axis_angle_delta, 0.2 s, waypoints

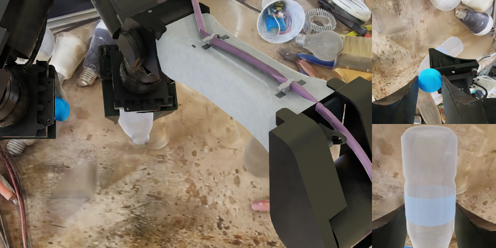R 367 2 74, 32 12 -94, 13 -99 -8, 53. L 297 104 198, 43 2 -90, 90 0 43, 30. Camera -12 8 703, 49 -12 -86, -6 -99 10

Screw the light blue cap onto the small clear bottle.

right position: -0.6 3.1 1.1; rotation: 0.27 0.61 -0.74 20.6; gripper: 1.3
left position: 0.0 0.0 0.0; rotation: 0.22 0.19 0.96 0.3; gripper: 0.0
